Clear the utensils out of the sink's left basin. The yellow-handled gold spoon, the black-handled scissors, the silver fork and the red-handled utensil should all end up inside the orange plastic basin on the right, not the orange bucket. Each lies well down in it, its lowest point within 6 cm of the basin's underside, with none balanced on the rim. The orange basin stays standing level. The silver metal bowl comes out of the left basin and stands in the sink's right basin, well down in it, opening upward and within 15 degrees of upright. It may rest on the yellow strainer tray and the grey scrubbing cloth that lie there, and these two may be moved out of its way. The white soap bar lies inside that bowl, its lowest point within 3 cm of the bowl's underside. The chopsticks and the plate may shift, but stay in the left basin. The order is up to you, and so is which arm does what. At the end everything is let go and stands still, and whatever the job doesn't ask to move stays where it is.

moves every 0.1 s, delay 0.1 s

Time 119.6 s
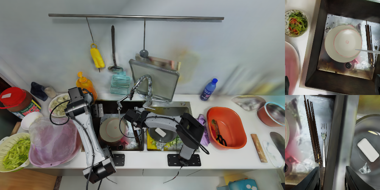C555 R502733351503591541598490515031 L434684342491592539598500521098

R475512510508503500500
R473516513508503500500
R470524513508502499500
R479517510506502498500
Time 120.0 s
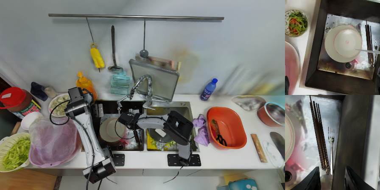C555 R493744353505590544598488513031 L434684342491592539598500521098

R483518512505502498500
R483520517505503499500
R483529519505503498500
R490522515504503497500
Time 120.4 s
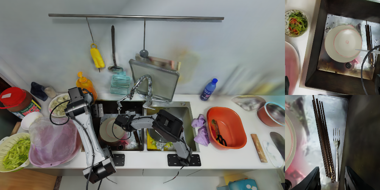C555 R489754355508590543598485513031 L434684342491592539598500521098

R494521518503503497500
R496521524502503498500
R498528528501504498500
R503532527498502497500
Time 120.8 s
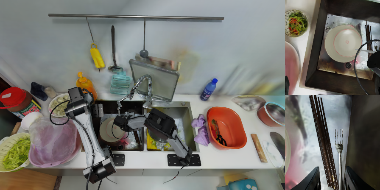C555 R489762359512590542598482511031 L434684342491592539598500521098

R503529524497501498500
R502524521497500499500
R498515516
R495513511
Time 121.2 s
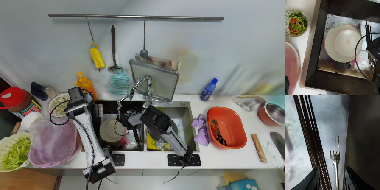C555 R493773365517592536597478509031 L434684342491592539598500521098

R494512508
R495513507
R497512507
R497510507
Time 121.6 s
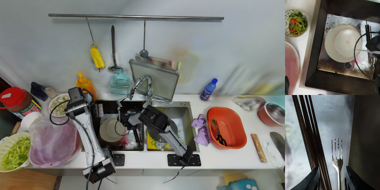C555 R492777366516592536597479510031 L434684342491592539598500521098

R497508506
R497508506
R497508506
R498507506
